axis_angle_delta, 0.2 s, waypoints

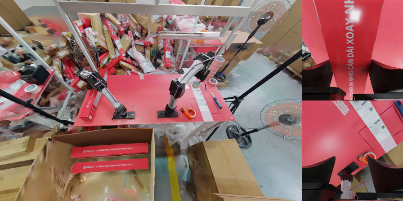R 181 -432 325, 38 -33 -86, -65 -76 0, 87. L 298 545 63, 30 -6 -95, -4 -100 5, 79. Camera -415 1 902, 55 -6 -83, -5 -100 3

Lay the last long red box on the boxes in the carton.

right position: 0.0 0.0 0.0; rotation: -0.61 0.51 -0.61 0.1
left position: 0.1 0.7 6.5; rotation: 0.97 -0.26 0.01 6.1; gripper: 3.8
